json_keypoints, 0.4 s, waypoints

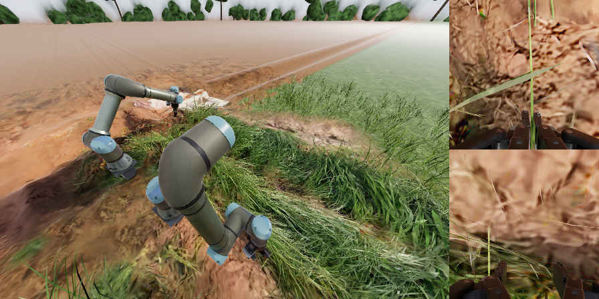R 107 -779 95, -3 -11 -99, 26 96 -12, 55. L 719 509 170, -10 24 -97, 51 85 16, 6. Camera -82 -706 969, 58 39 -71, 55 -83 0
{"right": {"points": [110.8, -765.0, 214.0, 97.8, -814.5, 99.2, 117.0, -742.8, 90.4]}, "left": {"points": [731.4, 480.8, 286.2, 725.4, 520.5, 172.4, 712.3, 498.5, 168.4]}}

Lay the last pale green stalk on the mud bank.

{"right": {"points": [110.9, -765.0, 214.0, 97.8, -814.6, 99.2, 117.2, -742.7, 90.4]}, "left": {"points": [647.0, 628.6, 278.1, 606.6, 662.1, 169.8, 597.8, 644.0, 169.3]}}
